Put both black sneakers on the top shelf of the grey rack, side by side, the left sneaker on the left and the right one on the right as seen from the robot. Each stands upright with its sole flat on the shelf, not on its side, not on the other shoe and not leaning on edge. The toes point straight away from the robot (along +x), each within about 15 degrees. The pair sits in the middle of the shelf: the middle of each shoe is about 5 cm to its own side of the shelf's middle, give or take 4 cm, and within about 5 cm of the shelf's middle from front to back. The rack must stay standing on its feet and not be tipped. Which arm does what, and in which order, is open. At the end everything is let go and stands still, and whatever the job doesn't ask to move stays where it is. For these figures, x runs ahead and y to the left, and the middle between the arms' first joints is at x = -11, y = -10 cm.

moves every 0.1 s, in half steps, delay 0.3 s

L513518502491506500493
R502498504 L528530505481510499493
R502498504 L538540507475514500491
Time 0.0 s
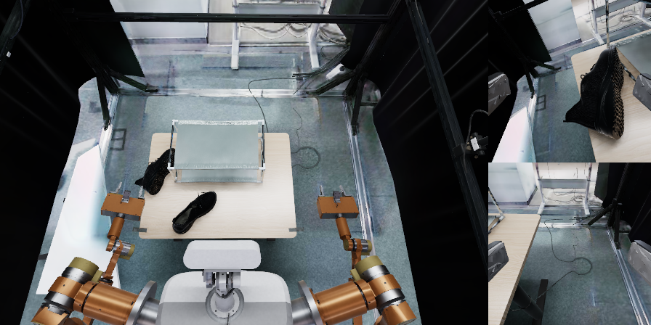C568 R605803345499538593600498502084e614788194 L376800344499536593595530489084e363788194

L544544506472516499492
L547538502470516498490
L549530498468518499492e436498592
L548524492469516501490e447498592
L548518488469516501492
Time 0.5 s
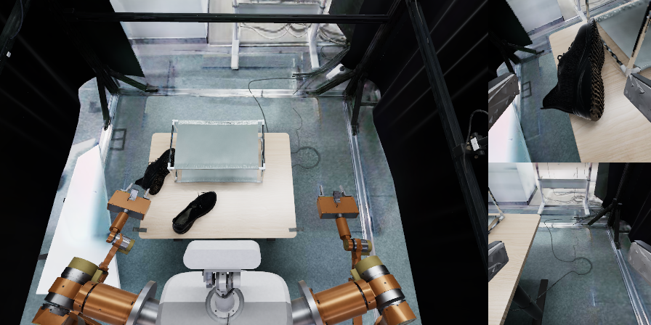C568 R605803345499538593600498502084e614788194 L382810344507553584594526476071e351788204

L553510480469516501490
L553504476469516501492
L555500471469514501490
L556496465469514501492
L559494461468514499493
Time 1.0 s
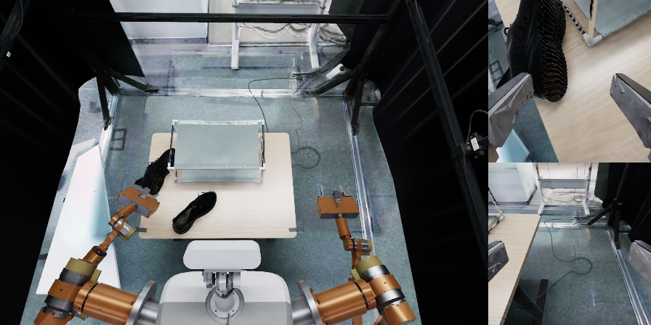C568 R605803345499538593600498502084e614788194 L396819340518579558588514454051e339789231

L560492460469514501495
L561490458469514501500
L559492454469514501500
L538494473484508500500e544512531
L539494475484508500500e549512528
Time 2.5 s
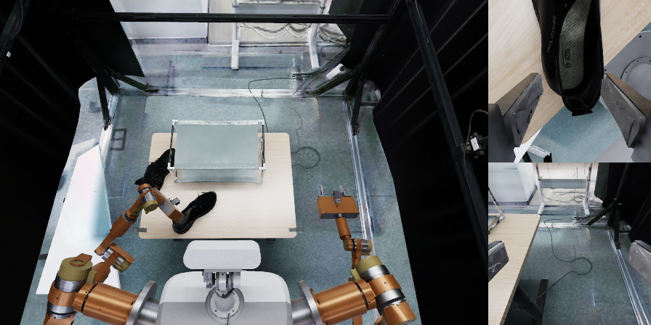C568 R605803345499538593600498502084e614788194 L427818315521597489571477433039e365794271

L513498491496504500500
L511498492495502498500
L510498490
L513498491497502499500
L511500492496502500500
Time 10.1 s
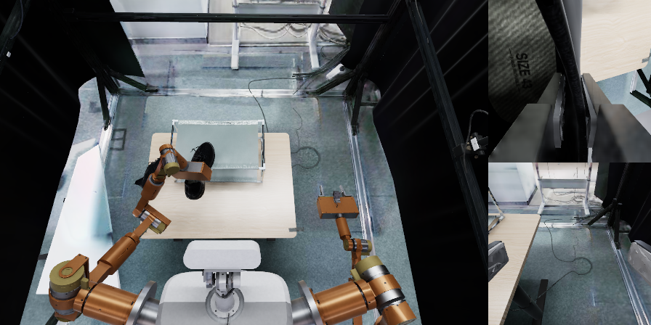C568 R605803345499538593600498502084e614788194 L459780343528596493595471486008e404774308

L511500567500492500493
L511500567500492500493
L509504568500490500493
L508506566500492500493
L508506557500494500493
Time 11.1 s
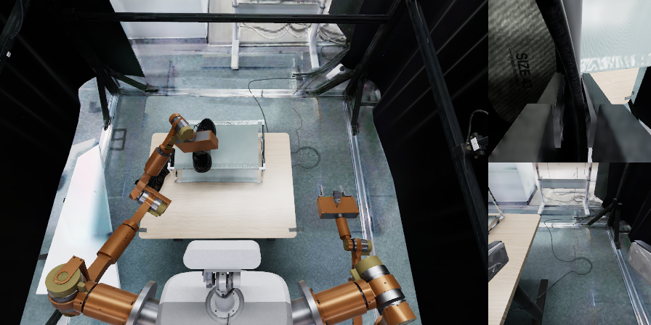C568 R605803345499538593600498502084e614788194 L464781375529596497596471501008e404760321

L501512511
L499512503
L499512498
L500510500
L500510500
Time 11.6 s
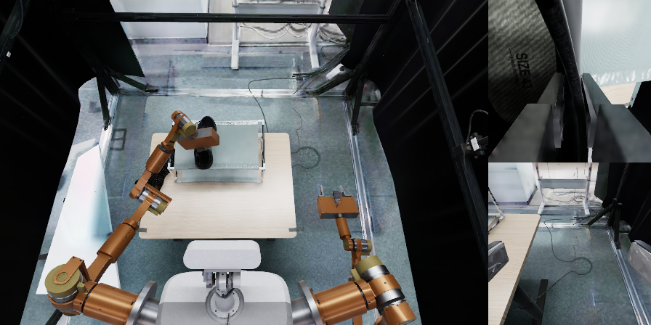C568 R605803345499538593600498502084e614788194 L465785380529596498596471502008e405759321

L500510500
L500510500
L500506500
hold
hold
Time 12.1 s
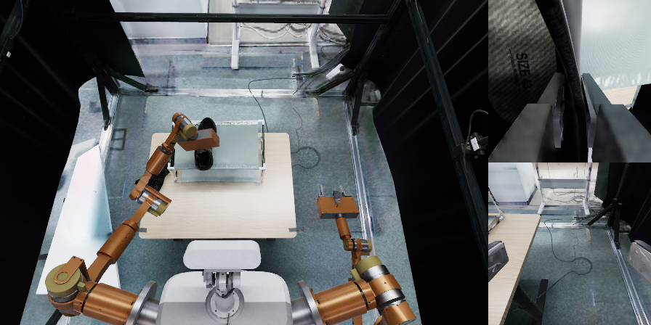C568 R605803345499538593600498502084e614788194 L465788380529596498596471503008e404760321

hold
L500500500501500502523
L500500500501500502523
L500500500500498500510
hold
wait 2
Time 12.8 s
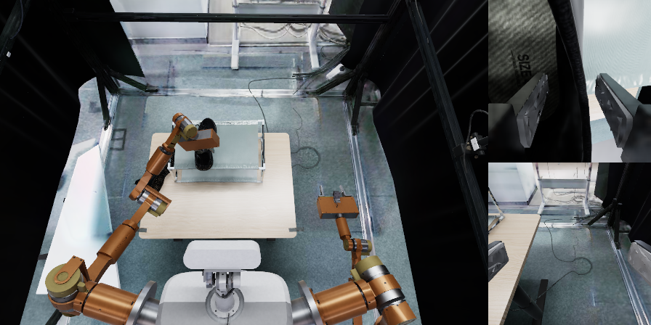C568 R605803345499538593600498502084e614788194 L465788380529596498596471502030e404760321

L491472500
L482444501
L476422502
L470410503500498500500
L452440508496488500500
L437476509494480501500
L436488507495480503500
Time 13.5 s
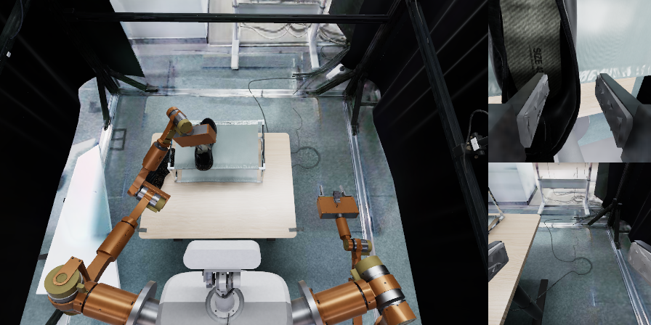C568 R605803345499538593600498502084e614788194 L461775380529596498596471502030e403756324

L436500503495478503510
L434508499494474501510
L444510498494478501500
L447516495495478503511
L441524491493476504511
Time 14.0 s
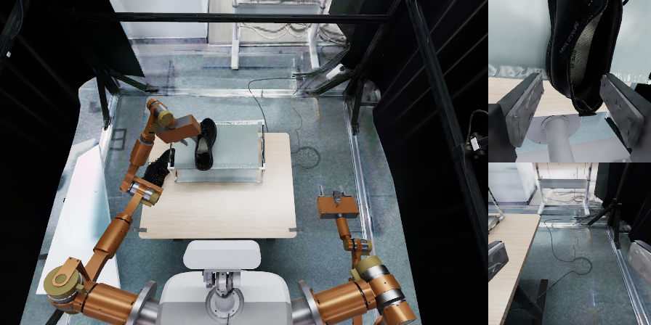C568 R605803345499538593600498502084e614788194 L445769382528596499594473521039e396753326

L448522492492480502500
L449524489494478501511e486526483
L442530486495476503511e483532477
L452528487495480503500
L452528487492478502511
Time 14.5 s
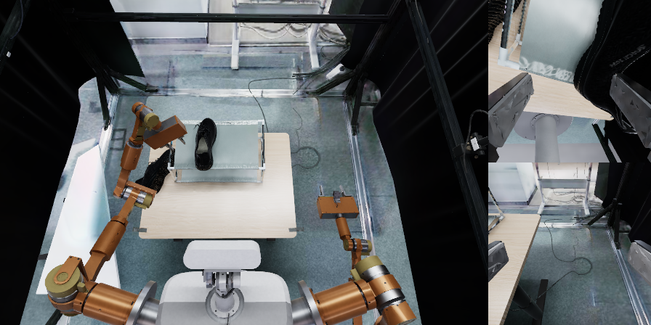C568 R605803345499538593600498502084e614788194 L430773381526597499588477541055e388759323

L444532485492476502511
L449530486495478503500
L449532486495478503510
L444534485492476502510
L451530485492478502500
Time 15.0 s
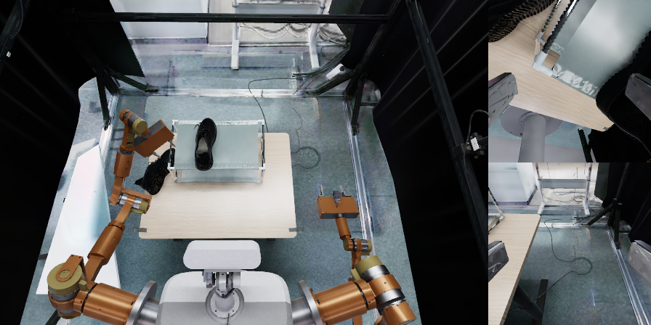C568 R605803345499538593600498502084e614788194 L416781377524597498578482560073e383766317

L454532486495478503500
L449538485495476503500
L451534485492480502500
L451534485492480502500
L449540485495476503500
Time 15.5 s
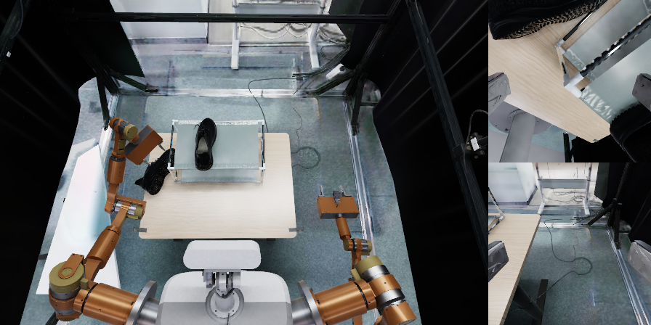C568 R605803345499538593600498502084e614788194 L403790373522597497563487576083e376772311

L454536486495478503500
L455538484492478502500
L450542484492476502500
L456540485495478503500
L456542485495478503500
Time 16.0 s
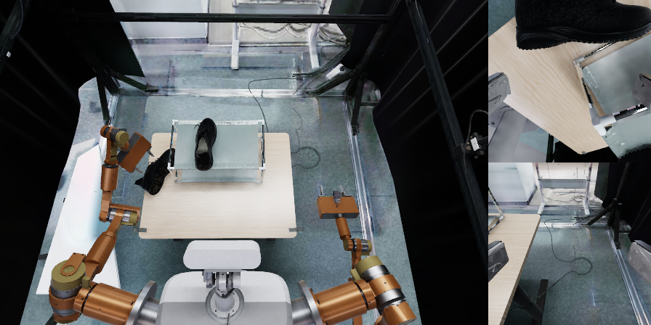C568 R605803345499538593600498502084e614788194 L389800369521598495547494588083e370777304

L453546484493478504500
L455544484493478504500e492516477
L458544486494480501500e495516478
L464544488494482501500
L468536488495484503500
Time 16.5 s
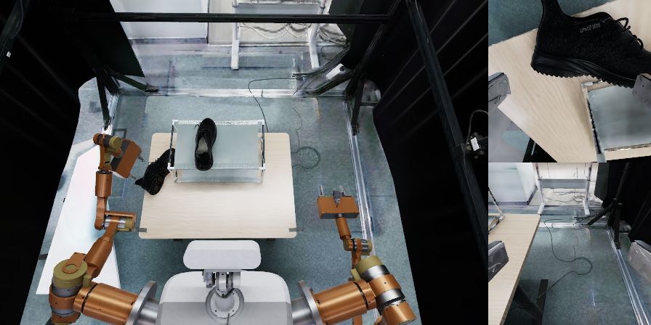C568 R605803345499538593600498502084e614788194 L377811366519598494527500596083e365782297

L475528491496486502500
L485518494498492501500
L488516495498494501500
L489518497498494501500
L491516496498494501500
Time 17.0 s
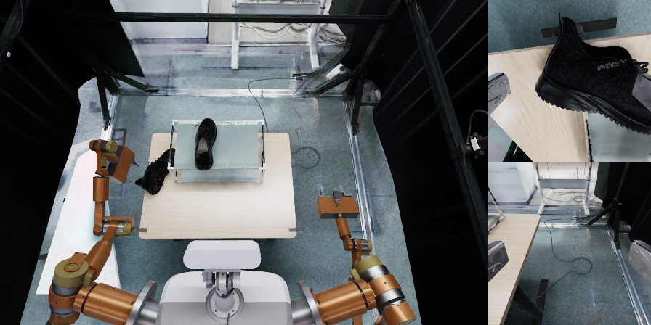C568 R605803345499538593600498502084e614788194 L369820363519598493513505599083e363784292

L494512497
L494512497498496501500
L495510498
L495508498
L495508498500496500500
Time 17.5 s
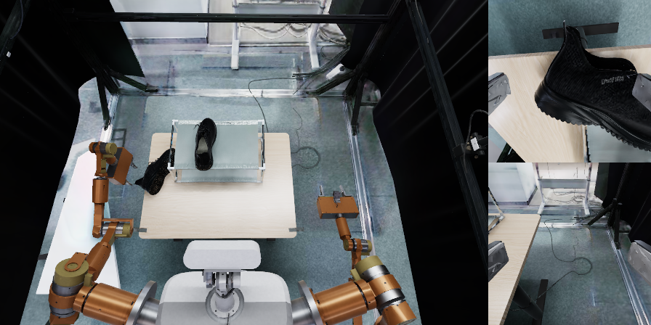C568 R605803345499538593600498502084e614788194 L367824362519598492508506599083e362785291

L494510497
L496506497
hold
hold
hold
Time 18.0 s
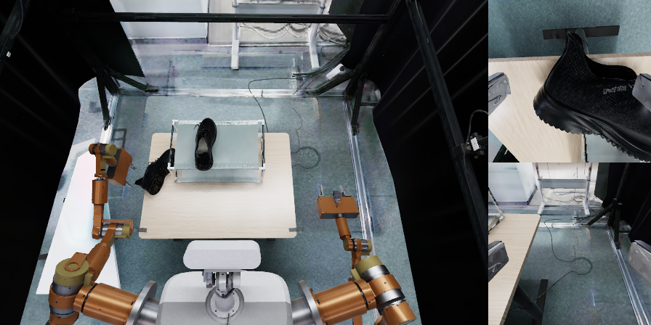C568 R605803345499538593600498502084e614788194 L365826361519598492506507600083e362786290

hold
L500516500
L497532499
L499540498497500499500
L503540496
L505542497
L509544495
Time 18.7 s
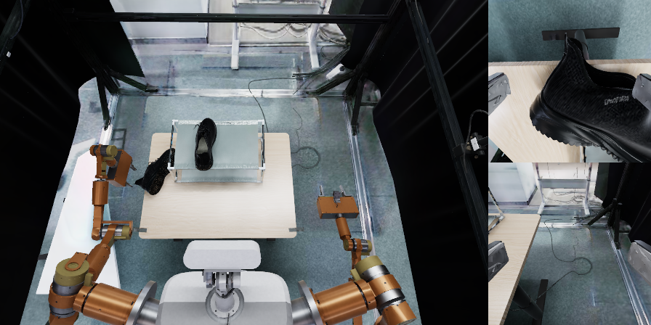C568 R605803345499538593600498502084e614788194 L364831362519598492505507600083e362787288

L509542495
L509538495
L505528497
L504522498
L504520498
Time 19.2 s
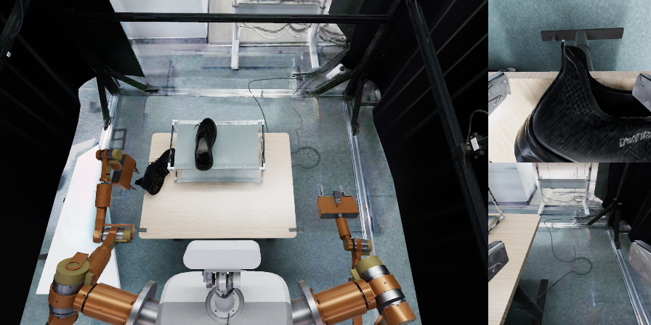C568 R605803345499538593600498502084e614788194 L365841361519598492504508600083e363788286

L505518497
L504514498
L502508499
L502506499
L502508499
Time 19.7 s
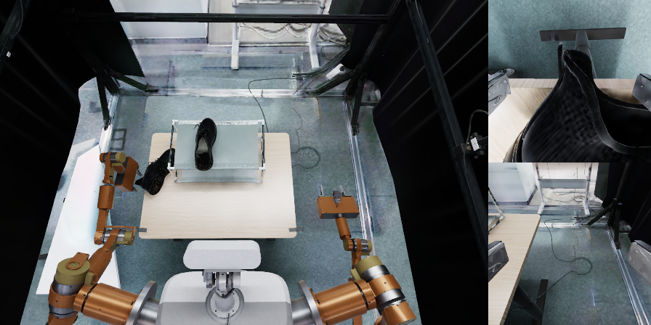C568 R605803345499538593600498502084e614788194 L366847360519598492504508600083e364789284

L502510499
L502510499
L502508499
L502504499
hold
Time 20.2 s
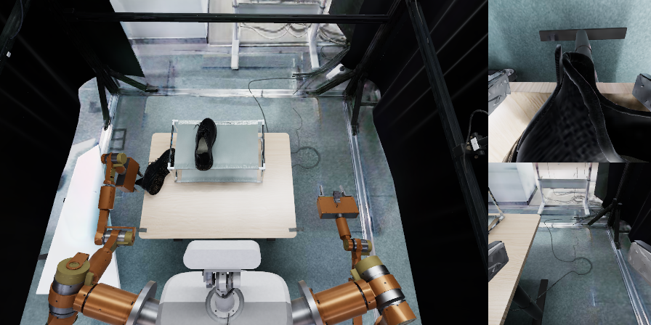C568 R605803345499538593600498502084e614788194 L367850360519598492504508600083e364790284

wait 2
L502502499
L502504499
L503504496
L503504496
L504506498
L502504499
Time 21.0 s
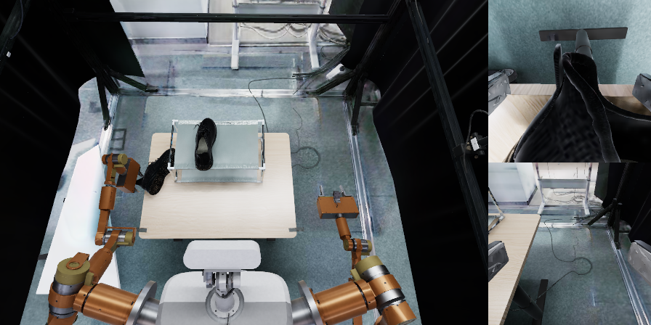C568 R605803345499538593600498502084e614788194 L367851360519598492504508600083e364790283

L502502499500500500460
L502502499500500500460
L500502500500500500460
L500500500500500500460
L502500499500500500469
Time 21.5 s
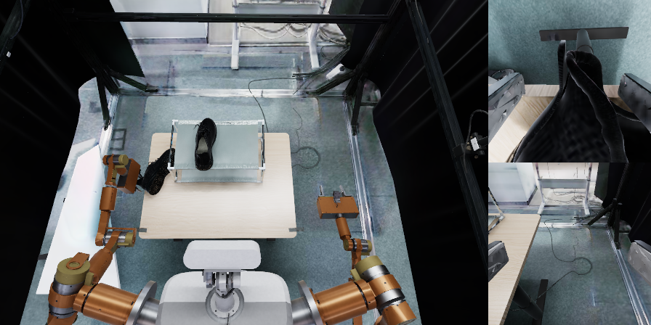C568 R605803345499538593600498502084e614788194 L368852360519598492504507600055e365790283

L500500500500500500473
L500500500500500500473
L500500500500500500473
hold
hold
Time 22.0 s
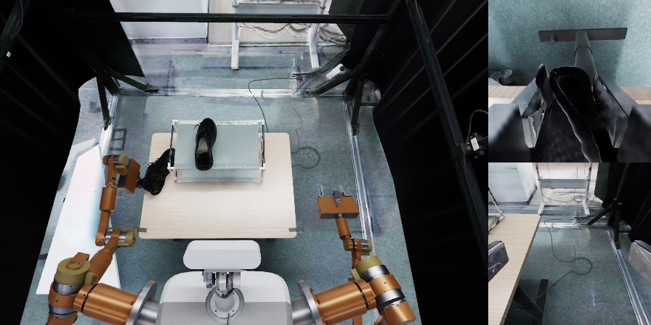C568 R605803345499538593600498502084e614788194 L368852360519598492504507600027e365791282

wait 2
L494492481501492502490
L490484460503484505490
L486480449506482515490
L482476446505482522490
L485476451505484527490
L490474456506486528490
L491474457505488529490
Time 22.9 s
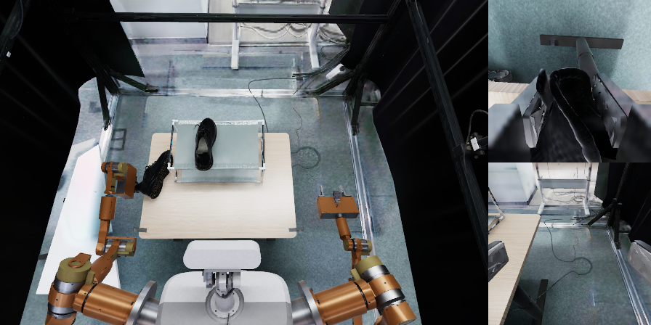C568 R605803345499538593600498502084e614788194 L365848352512599497493504600027e365794273

L492476459505490529490
L496474463505490531490
L499474464504492532490
L502474465503492530490
L503472467503494530490
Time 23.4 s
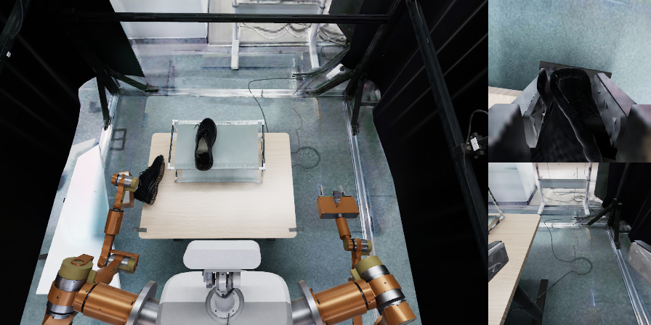C568 R605803345499538593600498502084e614788194 L362841341484599502481495598027e368798261

L504474470502494533490
L507474471502494533490e526504488
L510476472501496531490e526504488
L514478475501498531490
L515478478502498533490
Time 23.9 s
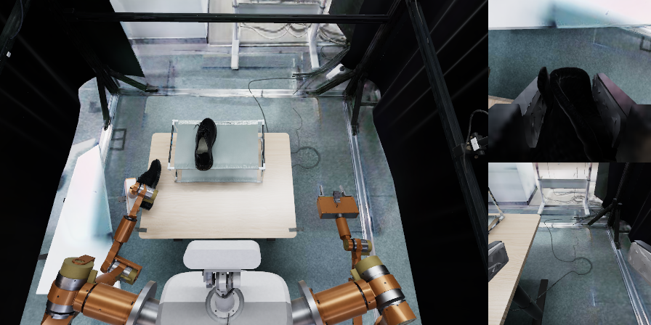C568 R605803345499538593600498502084e614788194 L363833332454589503478486597026e372800256

L515478478502498533490
L518480479502500533490
L522482481502500533490
L523486483501500531490
L525486484501502531490
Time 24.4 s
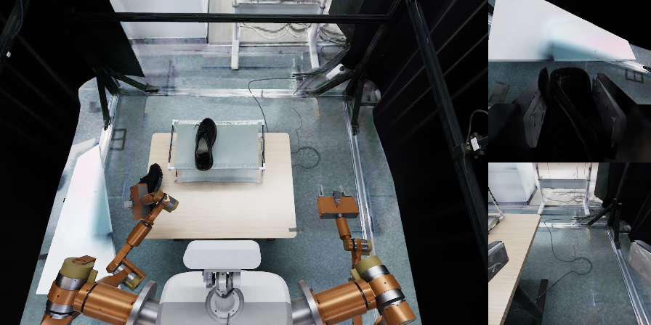C568 R605803345499538593600498502084e614788194 L367827325429571503482478596026e378800254

L525488484502502533490
L526490486502500533490
L529492487502500533490
L529494487502500533490
L532496487501500531490
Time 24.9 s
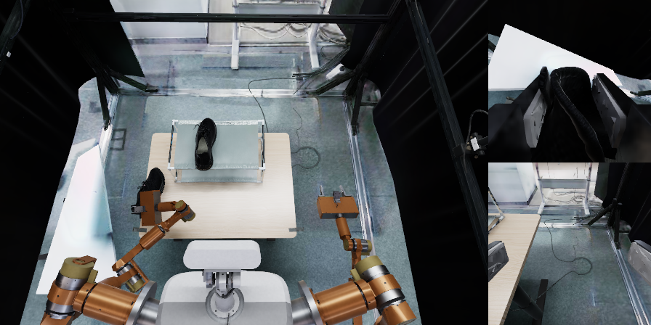C568 R605803345499538593600498502084e614788194 L373824320411545503490473596026e383800255

L529498491500500530490
L518498495501500518490
L516500496501500515490
L519500497502500517490
L517500498501500515490
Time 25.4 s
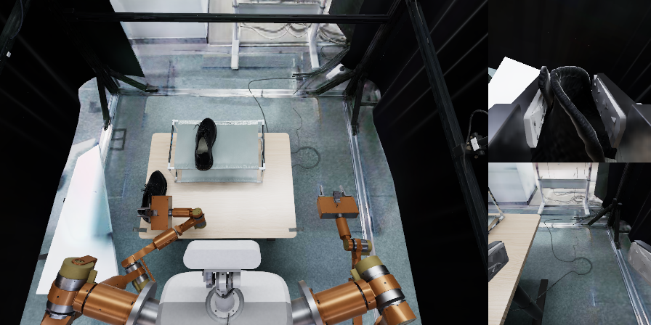C568 R605803345499538593600498502084e614788194 L380823317402518504498471596026e391800257

L512500498499500512490
L508500498501502506490
L506500499501500506490
L509502500503500510490
L511500499503500510490
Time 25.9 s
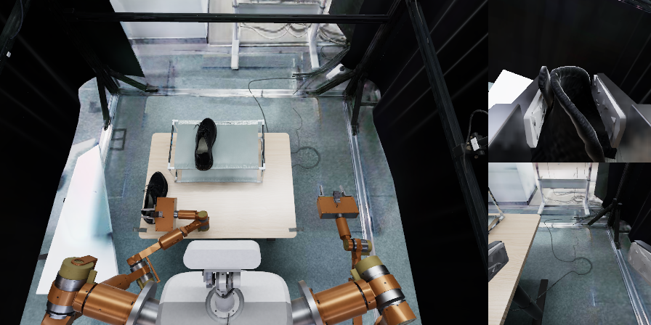C568 R605803345499538593600498502084e614788194 L384823316400506504502472596026e396799259

L511500499500500509490
L507500501
hold
hold
hold
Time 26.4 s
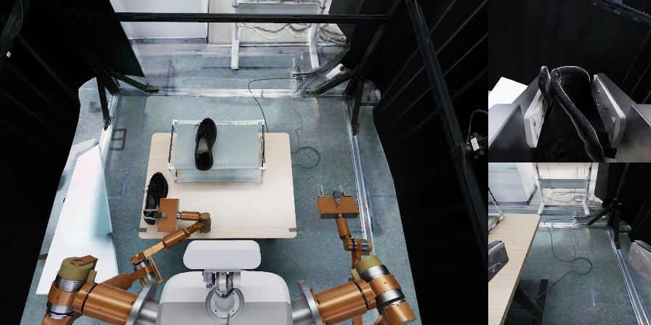C568 R605803345499538593600498502084e614788194 L386824316400499504504472596026e399799260

hold
L500502500
L500506500
L500504500503500501525
L500502500500500500525
L500502500500500500516
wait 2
